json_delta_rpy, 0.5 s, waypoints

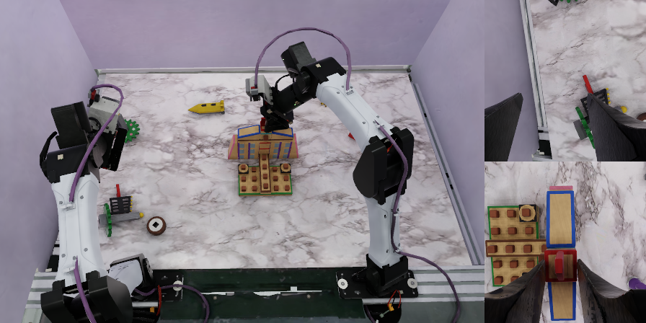R 399 -24 167, -1 69 -72, 100 1 0, 31. L 278 397 222, 69 18 -71, -11 -93 -34, 65. Camera -166 52 944, 50 -1 -87, -1 -100 0

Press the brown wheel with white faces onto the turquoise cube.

{"right": {"position": {"x": 3.3, "y": 0.1, "z": 28.9}, "rotation": {"roll": 0.6, "pitch": -0.7, "yaw": 0.5}, "grip": 0.58}, "left": {"position": {"x": -14.8, "y": -43.9, "z": -44.4}, "rotation": {"roll": -0.5, "pitch": 12.6, "yaw": -12.1}, "grip": 0.99}}
